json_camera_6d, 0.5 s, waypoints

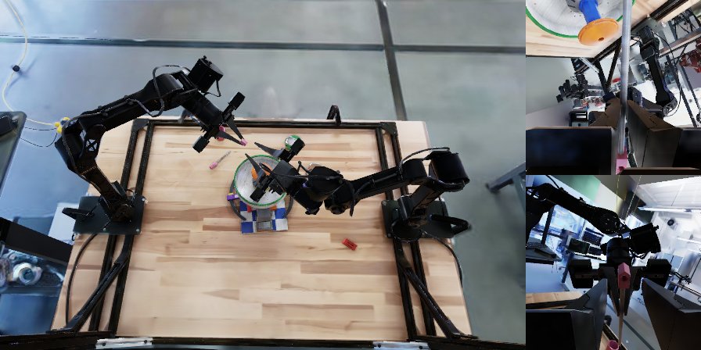R -22 -58 766, -77 -63 11, 64 -77 -1, 30. L -58 -90 833, 76 63 15, 64 -77 -2, 6. Camera 1024, 1 -42 -91
{"right": {"position": [-0.022, -0.058, 0.766], "rotation": [-0.089, -0.067, -0.994, 0.637, -0.771, -0.005], "gripper": 0.030}, "left": {"position": [-0.058, -0.090, 0.833], "rotation": [-0.108, -0.109, 0.988, 0.638, -0.770, -0.015], "gripper": 0.006}}

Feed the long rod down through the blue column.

{"right": {"position": [-0.045, -0.076, 0.769], "rotation": [-0.087, -0.066, -0.994, 0.639, -0.769, -0.005], "gripper": 0.030}, "left": {"position": [-0.058, -0.090, 0.833], "rotation": [-0.111, -0.109, 0.988, 0.638, -0.770, -0.013], "gripper": 0.000}}
